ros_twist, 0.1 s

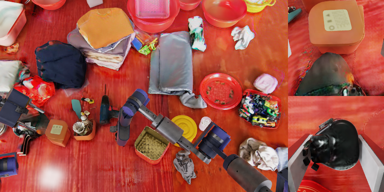R 404 96 66, -1 21 -98, 100 -2 -2, 41. L 467 488 148, -19 -64 -74, -96 29 0, 90. Camera -20 -24 1284, 47 0 -88, -3 -100 -1

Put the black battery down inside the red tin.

right_twist: {linear: {x: -0.004, y: 0.001, z: 0.050}, angular: {x: 0.00, y: 0.00, z: 0.00}}
right_gripper: {position: 0.020}
left_twist: {linear: {x: 0.000, y: 0.000, z: 0.000}, angular: {x: 0.00, y: 0.00, z: 0.00}}
left_gripper: {position: 0.090}
